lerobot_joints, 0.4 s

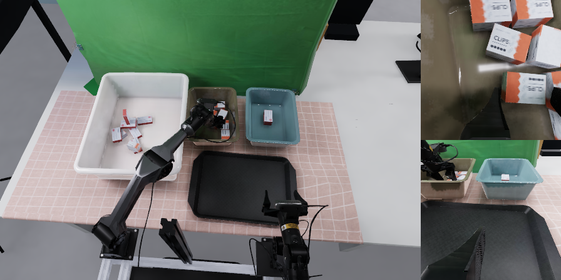R joints 1 -2 1 4 22 -4, 172 -286 139, 95 5 -31, 6 -100 1, 100. L joints -34 150 -142 8 60 -30, 529 -16 45, 44 -14 -89, -12 -99 10, 63. Camera -142 -46 1029, 51 3 -86, 6 -100 1
{"right_j1.pos": 1.2, "right_j2.pos": -2.1, "right_j3.pos": 1.3, "right_j4.pos": 4.3, "right_j5.pos": 22.3, "right_j6.pos": -4.2, "right_grip.pos": 100, "left_j1.pos": -34.2, "left_j2.pos": 149.6, "left_j3.pos": -142.4, "left_j4.pos": 8.4, "left_j5.pos": 60.4, "left_j6.pos": -30.1, "left_grip.pos": 63}

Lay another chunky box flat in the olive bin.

{"right_j1.pos": 1.2, "right_j2.pos": -2.1, "right_j3.pos": 1.3, "right_j4.pos": 4.3, "right_j5.pos": 22.3, "right_j6.pos": -4.2, "right_grip.pos": 100, "left_j1.pos": -33.7, "left_j2.pos": 136.0, "left_j3.pos": -135.3, "left_j4.pos": 9.2, "left_j5.pos": 59.8, "left_j6.pos": -29.6, "left_grip.pos": 74}
